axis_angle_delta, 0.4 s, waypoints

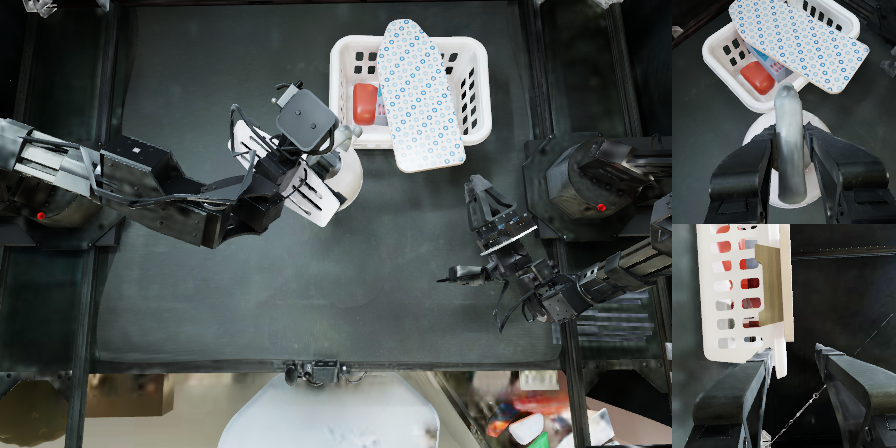R -21 -244 121, 88 48 -1, 1 0 100, 31. L -9 -5 254, 58 -48 -65, -67 -74 -4, 21. Camera -225 -19 806, 20 0 -98, -1 -100 0

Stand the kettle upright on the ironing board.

right position: 0.0 0.0 0.0; rotation: -0.99 0.03 -0.13 0.1; gripper: 3.2
left position: 12.6 -12.5 0.9; rotation: -0.15 0.14 -0.98 8.3; gripper: 0.0
